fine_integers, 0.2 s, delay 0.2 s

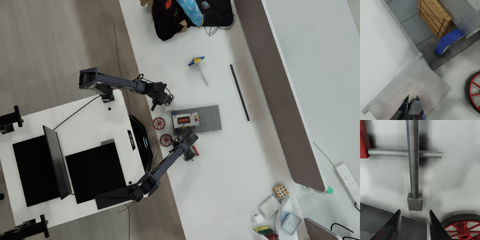R 339 -95 33, -2 11 -99, -97 -26 -1, 31. L 322 147 74, 41 -41 -81, -69 -73 3, 12. Camera 334 -94 1469, 3 9 -100, 95 -30 0
33899,-9539,3345,-24286,18625,1339,3115,32196,14734,7353,25847,-10129,8141,1156

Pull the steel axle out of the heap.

34176,-9581,1430,-24236,18706,923,2646,34950,12772,14341,23558,163,4683,0
